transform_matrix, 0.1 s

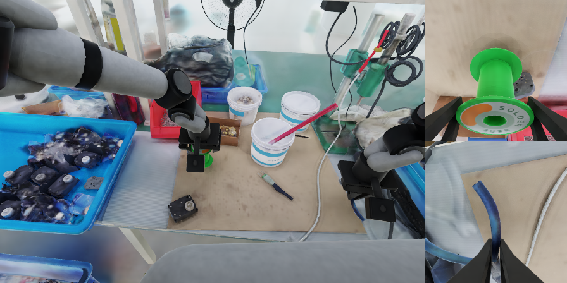R 327 -293 72, -3 -10 -99, 24 97 -10, 8. L 483 86 86, 25 -3 -97, 9 100 -1, 63. Base. Camera 63 59 546, 70 -1 -72, -2 -100 -1
right matrix: -0.970 0.239 -0.032 0.327 0.241 0.966 -0.096 -0.293 0.008 -0.101 -0.995 0.072; gripper: 0.008
left matrix: -0.964 0.093 0.250 0.483 0.088 0.996 -0.029 0.086 -0.252 -0.006 -0.968 0.086; gripper: 0.063
base: 0.000 0.000 0.000

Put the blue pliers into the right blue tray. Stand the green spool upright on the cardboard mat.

right matrix: -0.970 0.239 -0.042 0.323 0.242 0.966 -0.092 -0.292 0.019 -0.099 -0.995 0.078; gripper: 0.000
left matrix: -0.965 0.096 0.246 0.482 0.091 0.995 -0.030 0.086 -0.248 -0.006 -0.969 0.086; gripper: 0.023
